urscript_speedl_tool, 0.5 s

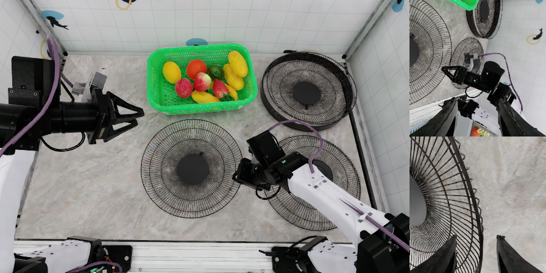R 113 795 227, -39 91 13, 89 41 -22, 34. L -147 499 275, 79 54 30, 49 -84 22, 35. Camera 857, 0 91 42, 100 0 0

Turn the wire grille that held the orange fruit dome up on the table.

speedl(in_tool([0.000, 0.001, 0.000, -0.01, 0.00, 0.01]), a=5) # right
rq_move(188) # right
speedl(in_tool([0.000, 0.000, 0.000, 0.00, 0.00, 0.00]), a=5) # left
rq_move(155) # left
